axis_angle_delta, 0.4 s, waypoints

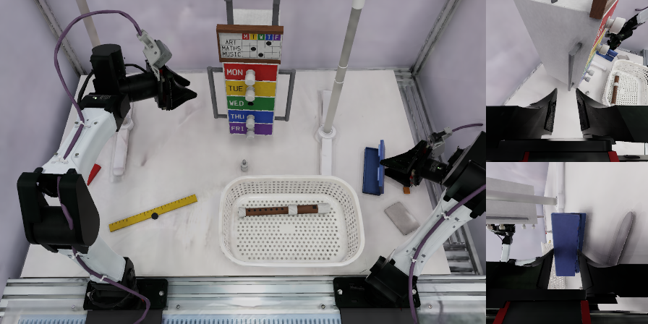R 336 -393 50, 62 72 -31, -3 -37 -93, 50. L 433 145 282, 46 -87 -20, -89 -47 0, 38. Camera -175 0 944, 51 2 -86, 0 -100 -2

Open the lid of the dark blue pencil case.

right position: 0.0 -0.6 0.2; rotation: 0.81 0.59 0.00 1.4; gripper: 0.7
left position: 0.0 0.0 0.0; rotation: 0.25 -0.67 0.70 0.4
